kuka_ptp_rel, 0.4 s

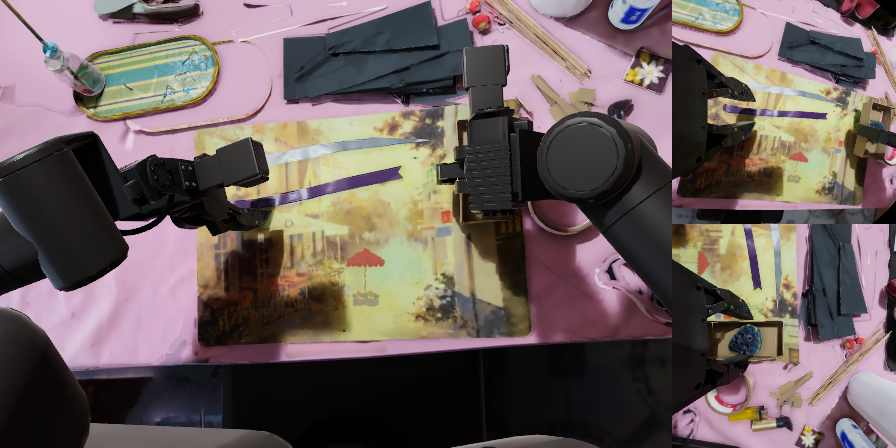R joints -7 -54 31 -111 -110 52 -62, 309 -263 33, 15 1 -99, 4 -100 0, 68. L joints -26 36 -65 -131 7 88 -26, 276 48 51, 10 -28 -96, -96 -26 -2, 41. Camera 151 -204 847, 11 17 -98, 1 -99 -17

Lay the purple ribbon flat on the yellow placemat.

R: GRIP(57.1)
L: PTP_REL {A1 -5.93, A2 -2.22, A3 -5.38, A4 3.53, A5 1.04, A6 0.39, A7 -3.02}
L: GRIP(39.9)
